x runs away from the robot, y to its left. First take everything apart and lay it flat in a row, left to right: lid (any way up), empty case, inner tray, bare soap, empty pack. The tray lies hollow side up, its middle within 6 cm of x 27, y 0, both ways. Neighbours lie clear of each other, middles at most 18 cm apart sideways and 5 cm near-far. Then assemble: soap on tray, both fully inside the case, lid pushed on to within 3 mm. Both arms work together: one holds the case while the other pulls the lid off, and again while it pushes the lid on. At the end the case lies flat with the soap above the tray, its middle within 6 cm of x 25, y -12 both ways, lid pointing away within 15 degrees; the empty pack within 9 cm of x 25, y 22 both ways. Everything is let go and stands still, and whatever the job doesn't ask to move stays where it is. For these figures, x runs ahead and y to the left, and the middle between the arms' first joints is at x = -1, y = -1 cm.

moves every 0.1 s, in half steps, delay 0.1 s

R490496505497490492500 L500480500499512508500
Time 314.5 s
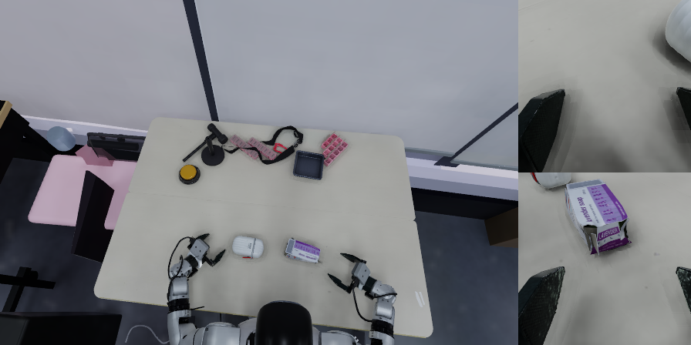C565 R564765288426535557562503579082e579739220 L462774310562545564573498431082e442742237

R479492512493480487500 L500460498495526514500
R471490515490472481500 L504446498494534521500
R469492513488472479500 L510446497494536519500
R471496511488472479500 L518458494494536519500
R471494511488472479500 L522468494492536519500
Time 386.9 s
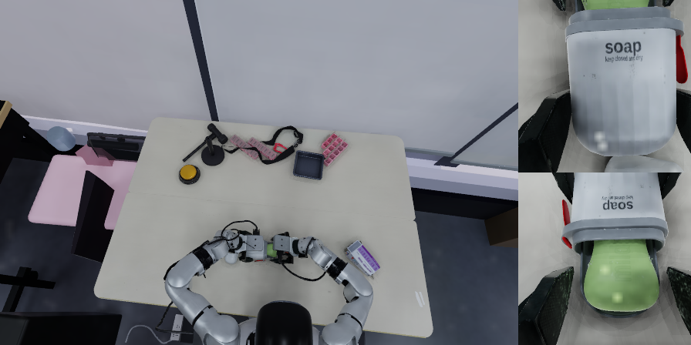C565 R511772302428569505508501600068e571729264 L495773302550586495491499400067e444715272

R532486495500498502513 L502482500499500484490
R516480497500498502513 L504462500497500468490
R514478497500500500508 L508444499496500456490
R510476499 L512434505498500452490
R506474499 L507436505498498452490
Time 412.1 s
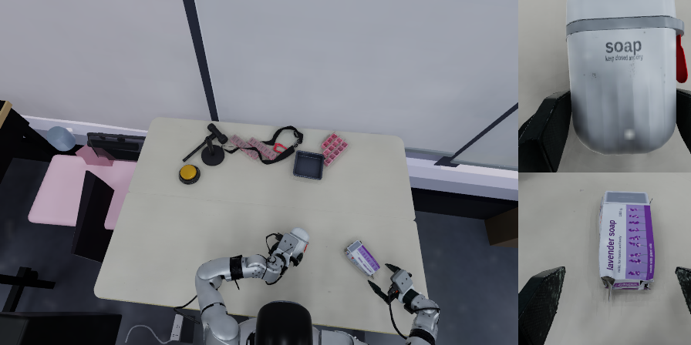C565 R598760280451557566580501559081e591713219 L533765302546573550583485446067e466731277

R509508491 L520522504486460527490
R505506491 L517522507488462527490
R505506491 L511516505492472521490
R505506491 L507516505493476517490e553510481
R505506491 L504514504495480516490e548512478
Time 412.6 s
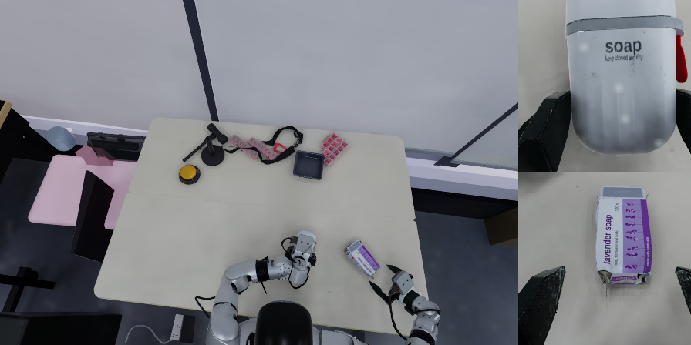C565 R598760279451557566581501559081e591714219 L538769301522584550595494468067e484735275

R505506491 L512512501495484514490
R505506491 L501510508499484516490
R505506491 L499508508501490512490
R505506491 L499510506503494508490
R505506491 L497512506505498506490e510514483
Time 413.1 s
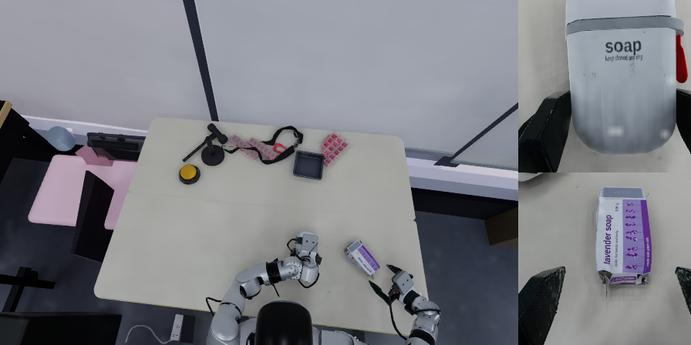C565 R598760279451557566581500559081e591714219 L541771300514587547597497477067e491736272

R505506491 L500516504504500504490e512518479
R505506491 L498512502505502506490
R505506491 L495506507507502505490
R505504493 L496504502505502506490
R503504494 L498504498502502504515
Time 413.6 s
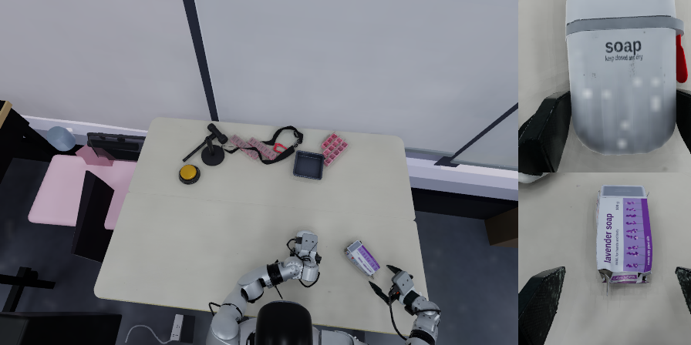C565 R598760279451557566581501559081e591714219 L541772301512587548598498479067e492737270

R506504495 L498504498502502504515
R504504496 L498504498502504504513
R504504496 L498504498502504504500
R503504494 L498504498502504504500
R503504494 L498504498502504504500
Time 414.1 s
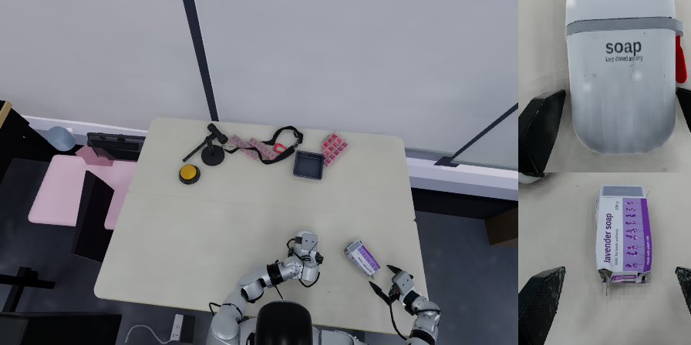C565 R598761279452557566581501559081e591714219 L541772301512587548598498479080e492737270

R503504494 L498504498502504504500
R504504496 L498504498502502504500
R504504496 L498504498502502504500
R504504496 L498504498503502506500
R504504496 L498504498503504506500
R504504496 L498504498503504506500
R504502496 L498504498504504504500
L496504498504502504500
L496502500504502504500
L496504498503502506500
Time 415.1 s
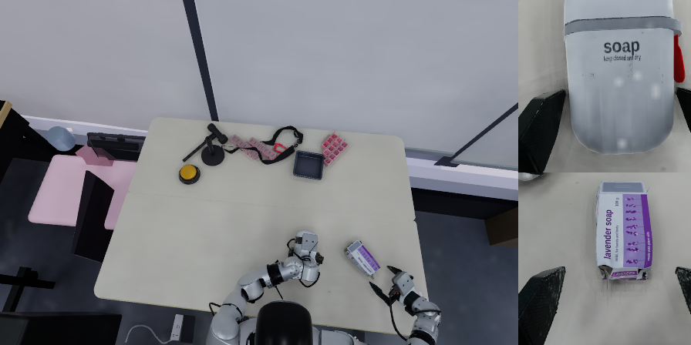C565 R599761279452558566581501558081e591714219 L541772301512587548598498479080e492737270

L496506498503504506500
L496506498503504506500
L498504498502504504500
L496504498503504506500
L496504498503502506500
L496504498503502506500
L498504498502504504500
L498504498
L498504498
L498504498502504504500
L498504498502502504500
L498504498502504504500
L498504498502504504500
L498504498502504504500
L498504496502504504500
L498504496502504504500
L498504498
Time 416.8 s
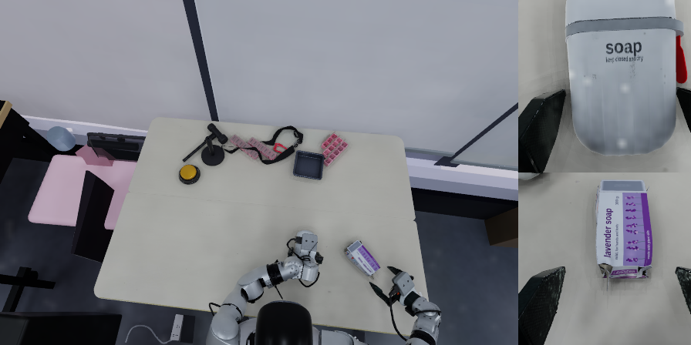C565 R599761278452558566581501558081e591714219 L541772301512587548598498479080e492737270

L498504498
L498504498
L498486500502508500500
L498466502502514496500
L500452504501518492500
L500448502501520492500
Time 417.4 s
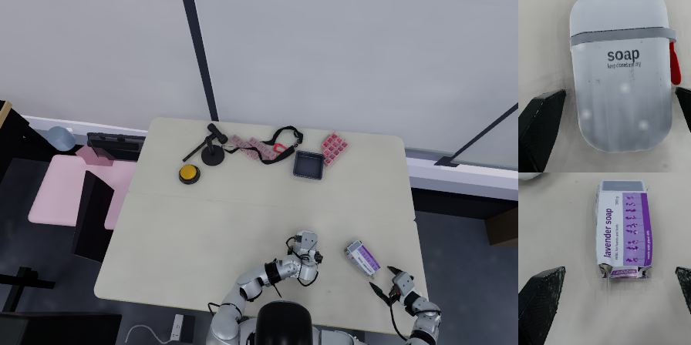C565 R599761278452558566581501558081e591714219 L541769302516586549597496475080e490737271

L479458508507526493500e470506507
L459466514516532495500e450514505
L442474519522536494500
L438474520526540494500
L439476516524542494500
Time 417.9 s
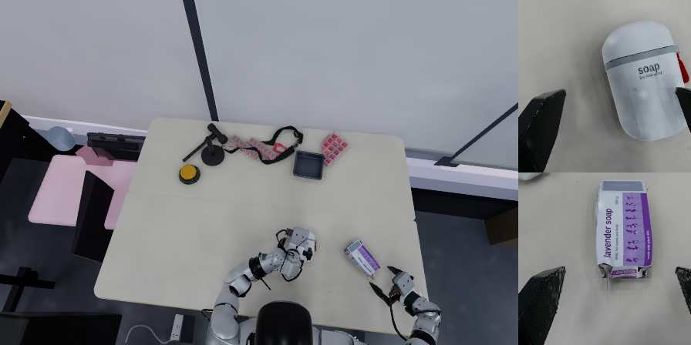C565 R599761278452558566581501558081e591714219 L531760307531579552589495454080e478737273

L437478514524542494500
L433484510520532494500
L423488509516522497500
L438490504512514497500
L434492502508508499500
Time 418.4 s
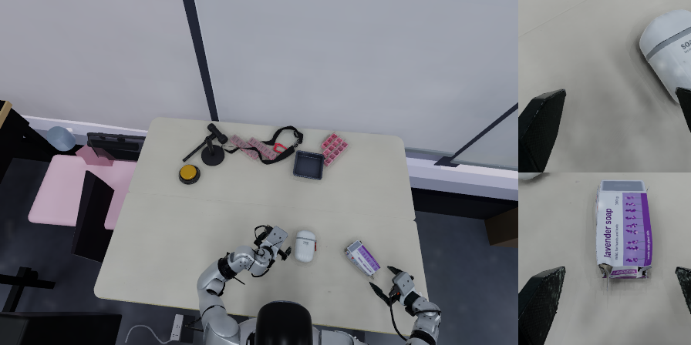C565 R599761278452558566581501558081e591714219 L517757309546571553577497436080e460737272

L430496498506504499500
L414498500
L444496501
L442496501
L432498500502498500500
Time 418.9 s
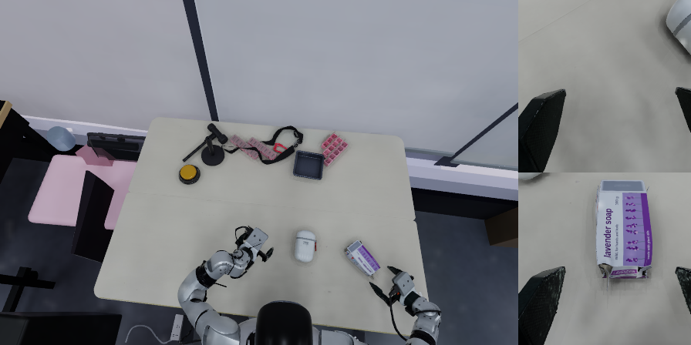C565 R599761278452558566581501558081e591714219 L504756308549569553575498434080e447734264

L408502500
L440496503
L440492507506496499500
L432494504
L406498505504496502500
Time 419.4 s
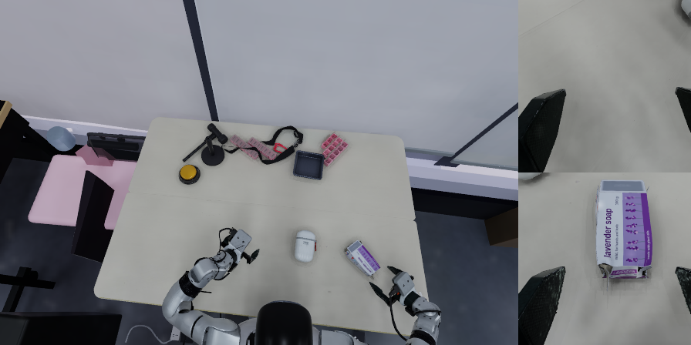C565 R599761278452558566581501558081e591714219 L490756306550568553575497434080e439730255

L438492508506498499500
L439490510508496501500
L428492509506496499500
L404498505504494504500
L433492510506496501500
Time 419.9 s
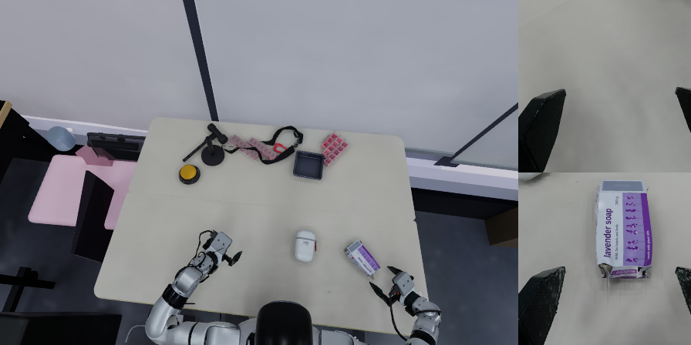C565 R599761278452558566581501558081e591714219 L474756305551567554575496434080e431723243

R499508508 L433488510506496503500
R499514516498502500500 L422492507504496502500
R500524520 L400498503504496504500
R499524508494504501500 L428494507506496503500
R491528511 L428492507507496505500
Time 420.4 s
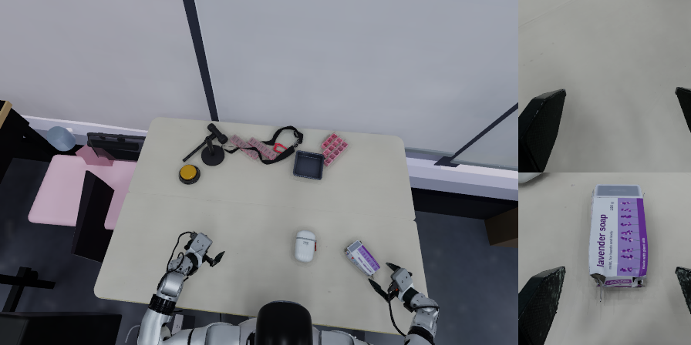C565 R599763282452558566582501558081e591716221 L460754305552564556576496435080e430720236

R484530518 L424496503502496504500
R480530524 L412500500501496506500
R481528516 L424500501501496506500
R485526511 L436500498501496506500
R487522511 L444502497498496504500
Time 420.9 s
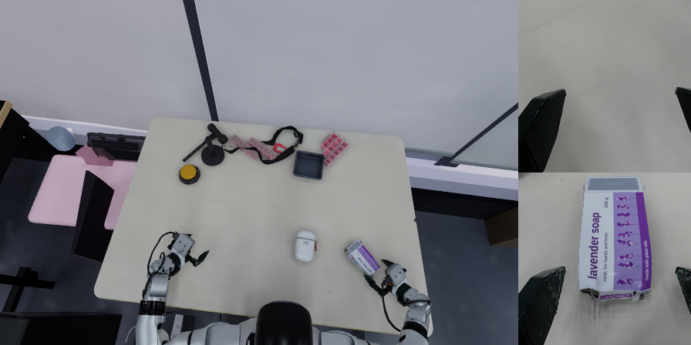C565 R597767285454559566583502556081e590719223 L449753306552563558575497434080e429718234

R487518511 L447504495498496504500
R489516507 L455504496498496504500
R491512507 L462502497499496506500
R491510507 L470504497498496504500
R491508507 L472502497498496504500
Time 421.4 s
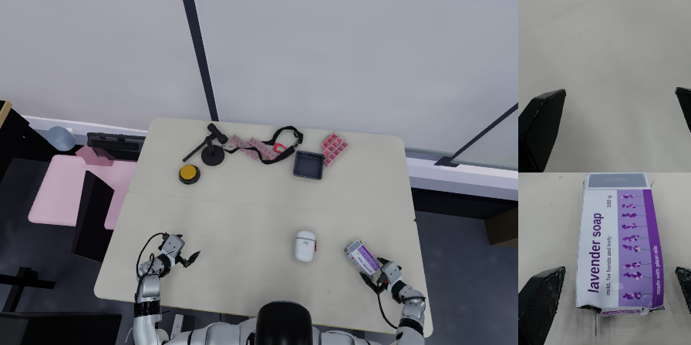C565 R595770287453559566582502557081e590721224 L442753305552562558576497435080e429718234

R491510507 L472502499
R491510507 L468502497496496504500
R491510507 L470504497498496504500
R492506505 L476506496496496504500
R494504505 L482504498496498504500
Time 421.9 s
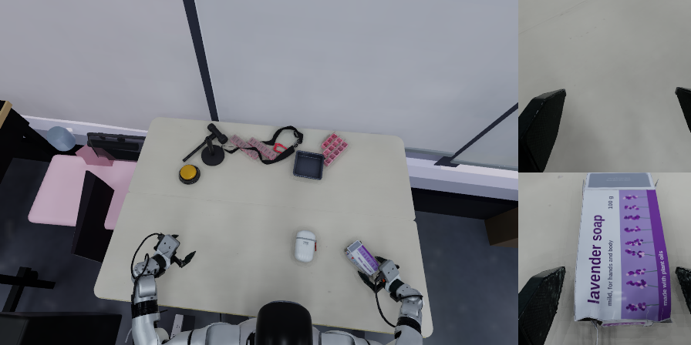C565 R594771288453559566582502557081e590722225 L439753305552562559576498435080e429718235

R496502502 L486506495496498504500
R496502502 L486504495497496506500
R494502503 L488504497497496506500
R494502503 L488504497496496504500
R494502503 L486504497496496504500
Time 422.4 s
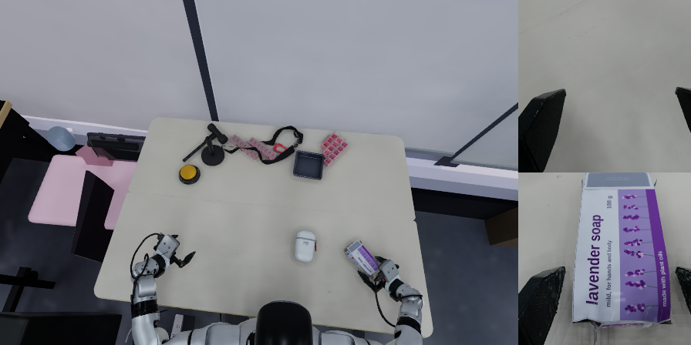C565 R594771288453559566582502557081e590722225 L439753305553562558575497434080e429718235

R494502503 L486504497496496504500
R496502502 L486504497496496504500
R496502502 L486504497496496504500
R496502502 L486504497498496504500
R496502500 L486504497498496504500
R496502502 L488504497
R496502502 L490504497
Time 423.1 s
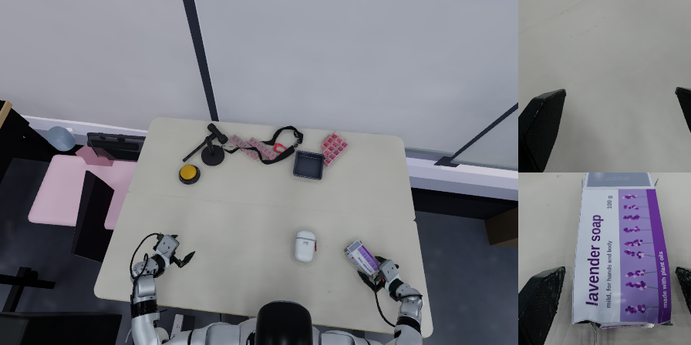C565 R594771289453559566582502557081e590722225 L439753305552562558576498435080e429718235

R496502502 L490504497
L490504497
L490504497
L490504497
L492504497
L492504497
L492504497
L492504497
L492504497
L492504497
L492504497
R500500500500500500460 L492504497
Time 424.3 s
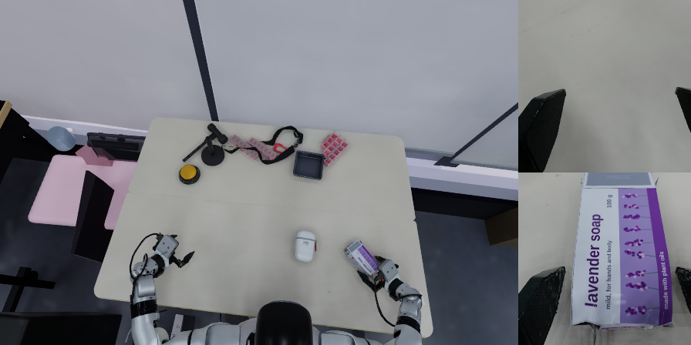C565 R594772289453559566582502557081e590723226 L438753305552562558576498435080e429718235

R500500500500500500460 L494502499
R500500500500498500460 L494500499
R500500500500500500460
R500500498500500500460
R500500498500500500460
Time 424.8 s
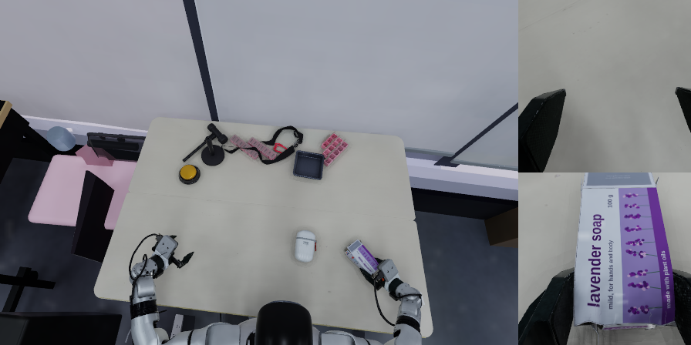C565 R594772289453559566582502557058e590721225 L437753305551563559576498435080e429718235

hold
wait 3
R488456499
R472414501
R439400514504494502490
R411410532511490505490
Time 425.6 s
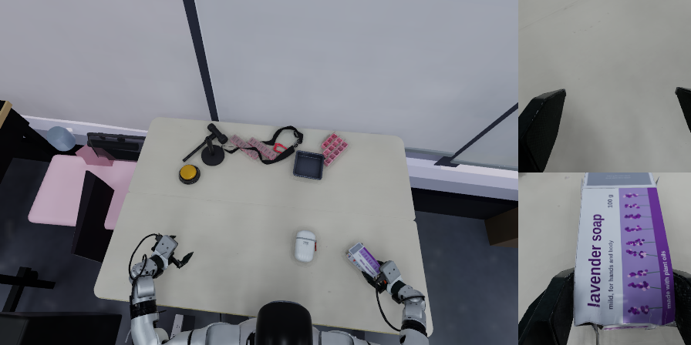C565 R591763286455563563582502557058e591714223 L437753305551563559576498436080e429718235

R403442533511488505490
R406464529508486503490
R410480524506486503490
R441492513502492502490
R441498509500492502490
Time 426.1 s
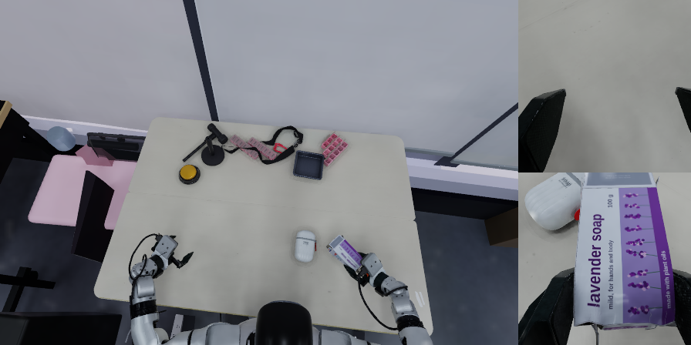C565 R574756291448560561577501564058e591704223 L437753305551563558576498436080e429718235

R432500508500492500490
R415500510500486500490
R442506499498490500490
R444510499496490500490
R436512500496490500490
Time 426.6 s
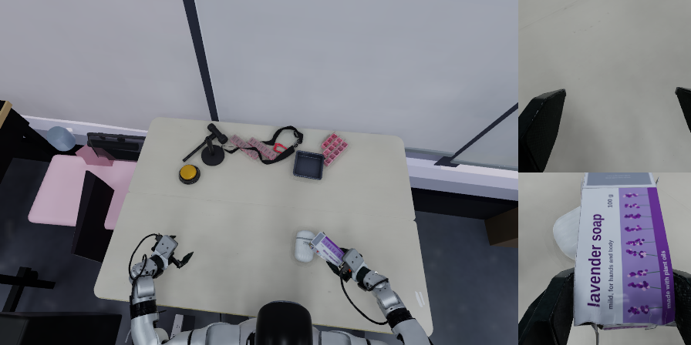C565 R560755294443559558572501569058e592706227 L437753305551563558576498436080e429718235

R416508506498486500490
R443514495494492499490
R445514495494490497490
R436508502498490496490
R416504508500486498490
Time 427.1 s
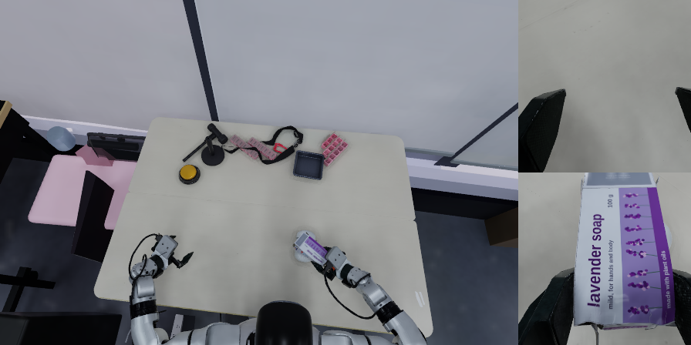C565 R544755296438558553566502575058e591714232 L437753305551563558576498436080e429718235

R444510499498490496490
R445512497496490496490
R438506502498488496490
R414502506500484500490
R444506501498490498490
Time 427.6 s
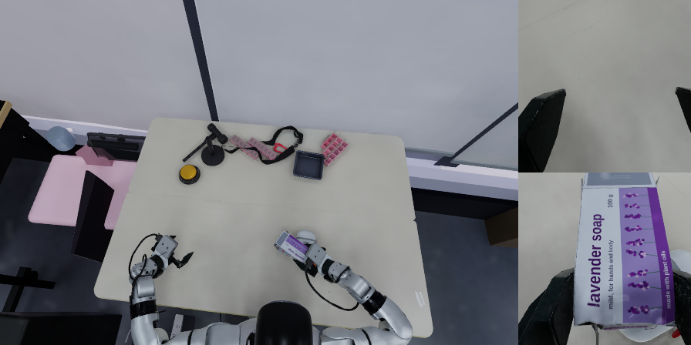C565 R530756297435559548560501580058e588722241 L437753305551563558576498436080e429718235

R444508499498490498490
R436504506500490498490
R414500508500484500490
R446504505500490498490
R446504503500490496490
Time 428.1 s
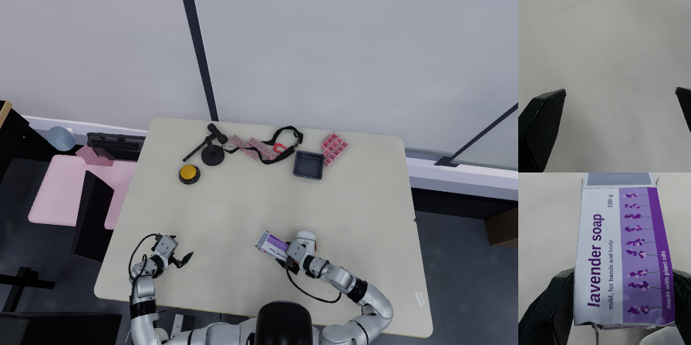C565 R514757298430559541552502586058e580729253 L437753305551563558576498436080e429718235

R436500508502490498490
R415496510502486500490
R446500507500490498490
R446504507502490498490
R435504510502490498490
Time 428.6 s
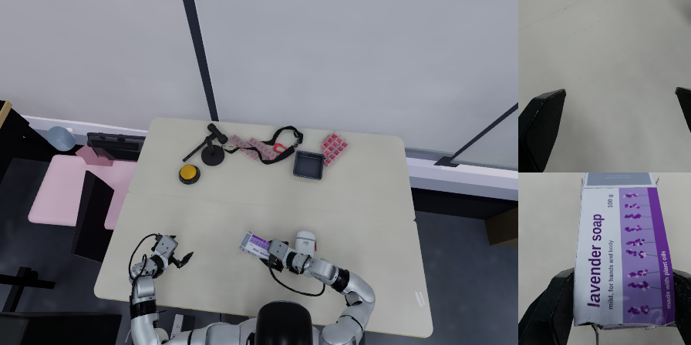C565 R503758299429560536546502589058e571732262 L437753305551563558576498436080e429718235

R413502512504488500490
R421516513504492498490
R425528513504496498490
R427530515506498499490
R447516513508498499490
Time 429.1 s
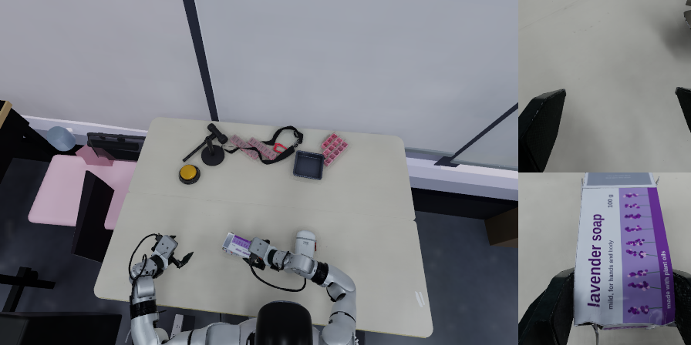C565 R487762301427561531541504591058e559734267 L437753305551563558576498436080e429718235

R455512510508498499490
R454510506506496501490
R450508507506496501490
R459506508506498501490
R464502505506496501490
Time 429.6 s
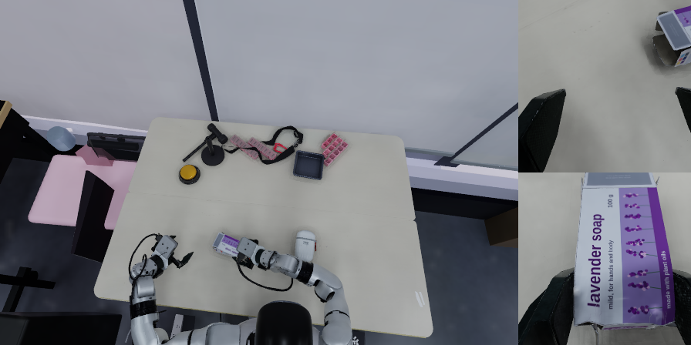C565 R478769303428562532543502590058e550736268 L437753305551563558576498436080e429718235

R468500503506496501490
R472496503506496501490
R474492500506496501490
R480494500506496501490
R482496500506494501490
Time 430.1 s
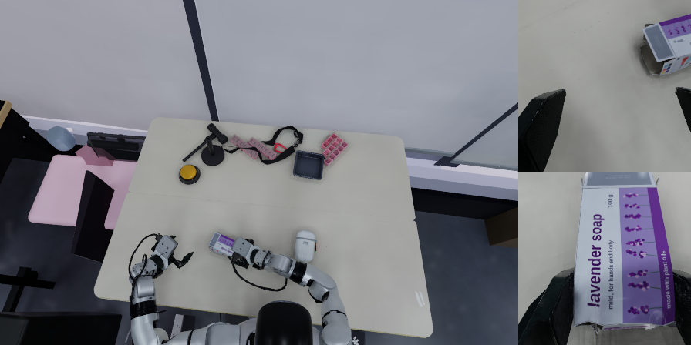C565 R475771304429562533543502590058e546737268 L437753305551563558576498436080e429718235

R484500497506494501490
R488502497504494502490
R489500495
R491498493
R493498493504496498525
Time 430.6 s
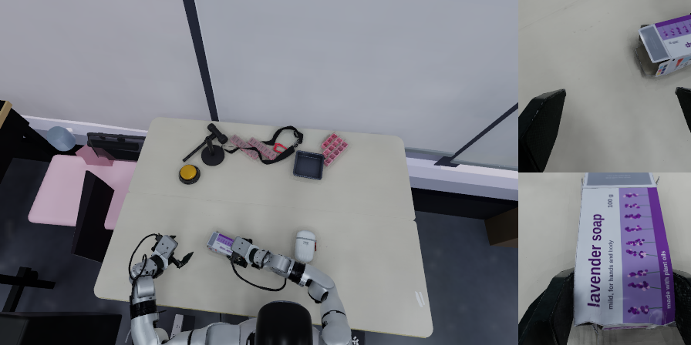C565 R474771304427560533542502591058e545737268 L437753305551563558576498436080e429718235

R493498493504496498525
R491496493502496500521
R488488495
R488488497
R488488497
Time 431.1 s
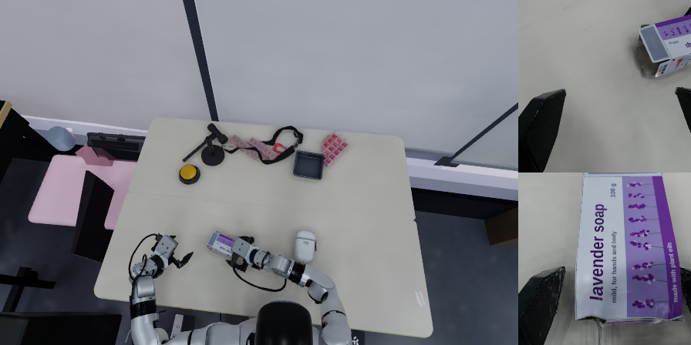C565 R474773303428562532542502591081e545737268 L437753305551563558576498436080e429718235

R488488497
R488486497504496502500
R488486497504496502500
R490488497
R490488497
R490488497
R490488499
R490488497
R492490499
R492492499
R494492499
R494492501
R494492501
R494492501
R494492501
R494492501
R496494500
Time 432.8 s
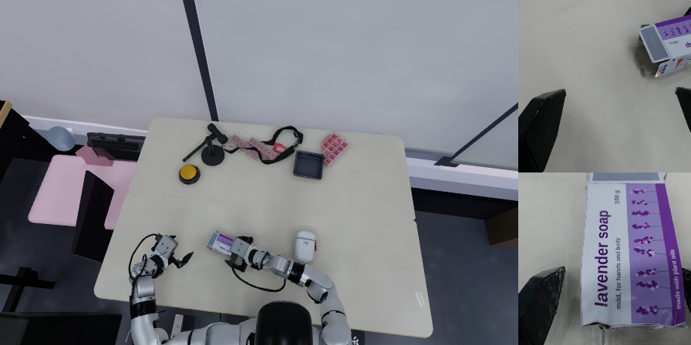C565 R473772303428561532541501591081e545737268 L437753305551563558576498436080e429718235

R498496498
hold
hold
R517482492
R537464485
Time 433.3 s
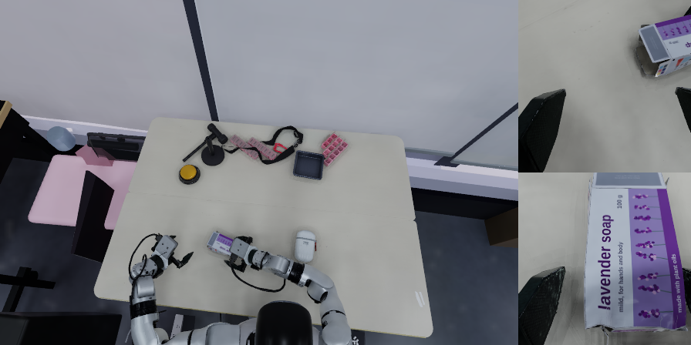C565 R473771303427561532540500592081e547736268 L437753305551563558576498436080e429718235

R548442476
R545430470
R538432472
R532440477
R523456486
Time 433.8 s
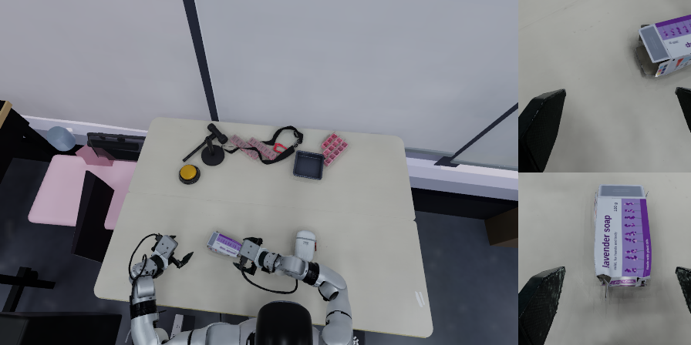C565 R482759299427560532540500592081e554735269 L437753305551563558576498436080e429718235

R517468488
R510484495
R506492499
hold
hold
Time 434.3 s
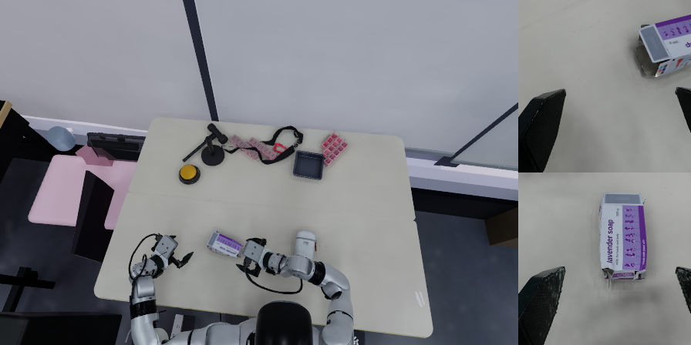C565 R484754297427560532540500592081e556734269 L437753305551563558576498436080e429718235

hold
hold
hold
hold
hold
hold
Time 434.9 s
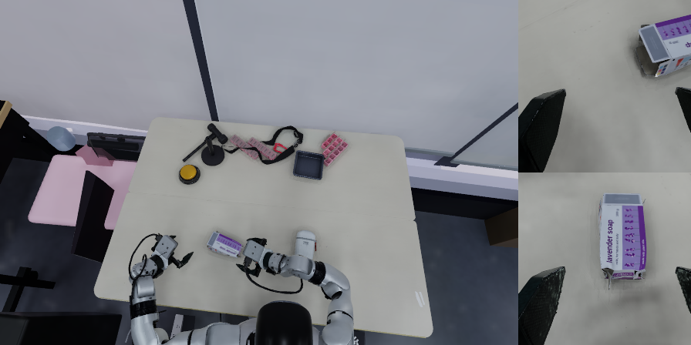C565 R484753297427560531540501592081e556734269 L437753305551563558576498436080e429718235

hold
hold
hold
hold
hold
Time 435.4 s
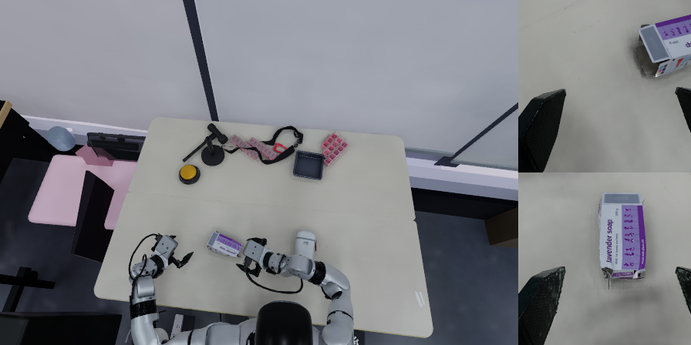C565 R484754297427560531540501592081e556734269 L437753305551563558576498436080e429718235

hold
hold
hold
hold
hold
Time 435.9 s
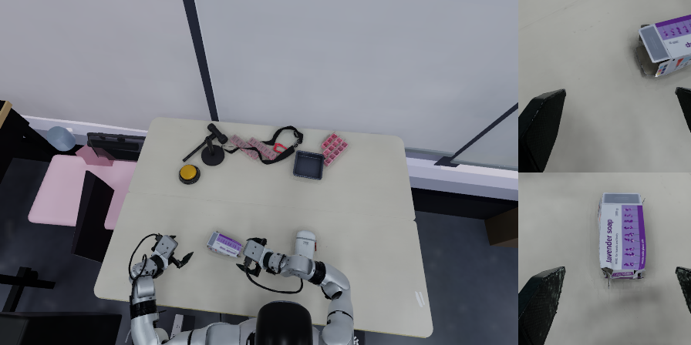C565 R485754297427560531540501592081e556734269 L437753305551563558576498436080e429718235

done
